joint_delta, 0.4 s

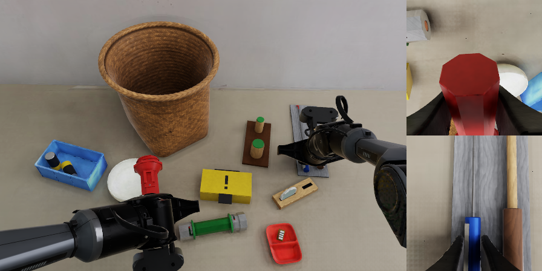R joints 8 126 -76 -9 21 15, 480 -274 25, 43 -2 -90, -6 -100 0, 13. L joints -56 99 -61 38 52 95, 282 76 116, 47 14 -87, -19 98 6, 34. Camera -15 -27 723, 63 1 -78, 2 -100 0

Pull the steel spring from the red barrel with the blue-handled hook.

R500500500500500500487 L593448502327422294466
